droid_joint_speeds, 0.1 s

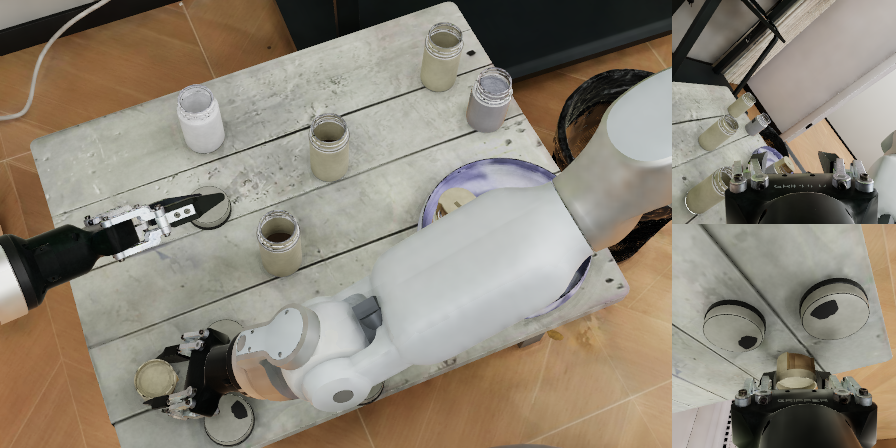R joints 11 84 -86 88 -85 13 -26, 456 240 330, 36 61 -71, -87 50 -1, 46. L joints -28 -33 92 -77 -113 23 58, 535 121 555, 16 -96 -22, -57 -27 77, 62. Camera 123 156 1265, 42 -18 -89, -39 -92 0

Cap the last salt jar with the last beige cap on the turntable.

[0.07, -0.12, 0.17, 0.16, 0.04, 0.12, -0.05, 0.99, 0.00, 0.00, 0.00, 0.00, 0.00, 0.00, 0.00, 0.38]
